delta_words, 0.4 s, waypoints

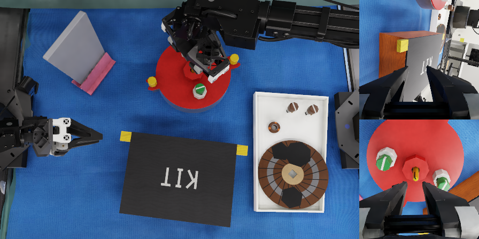R 19 641 268, 0 100 0, 64 0 -77, 21. L -188 656 106, 87 48 10, 47 -88 6, 25. Camera 792, -2 98 21, 100 2 0

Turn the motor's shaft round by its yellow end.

R up 28 near 1 tipaway 0 open 1 L right 0 tipaway 0 open 1
